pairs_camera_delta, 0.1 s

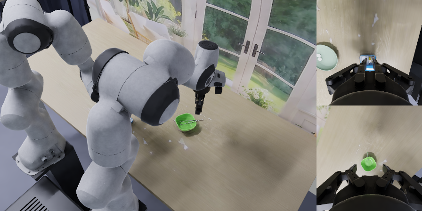R 174 -2 1230, 0 64 77, -13 77 -63, 85. L -156 66 1351, 0 64 77, -63 60 -49, 20. Camera 1122, 0 -64 -77

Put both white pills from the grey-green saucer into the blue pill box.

R: rotation rx=+0.1 ry=-0.1 rz=+0.0 | L: position x=+12 y=-27 z=-11 rotation rx=+0.1 ry=-0.6 rz=-0.5 grip=-1
